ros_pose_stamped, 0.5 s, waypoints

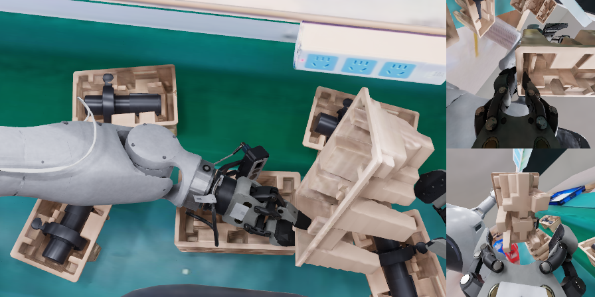R 348 -251 403, 34 90 29, 84 -14 -53, 121. L 311 -98 330, -23 -96 -16, 48 -25 84, 10. Camera 186 2 1042, 31 4 -95, 12 -99 0
right_pose: {position: {x: 0.3476, y: -0.2509, z: 0.4034}, orientation: {x: -0.567, y: -0.184, z: -0.501, w: 0.627}}
right_gripper: {position: 0.1206}
left_pose: {position: {x: 0.3110, y: -0.0985, z: 0.3304}, orientation: {x: 0.752, y: 0.123, z: -0.249, w: 0.598}}
left_gripper: {position: 0.0096}

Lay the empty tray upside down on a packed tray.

right_pose: {position: {x: 0.3526, y: -0.2083, z: 0.4095}, orientation: {x: -0.566, y: -0.186, z: -0.497, w: 0.630}}
left_pose: {position: {x: 0.3107, y: -0.0984, z: 0.3309}, orientation: {x: 0.752, y: 0.122, z: -0.249, w: 0.598}}
left_gripper: {position: 0.0031}
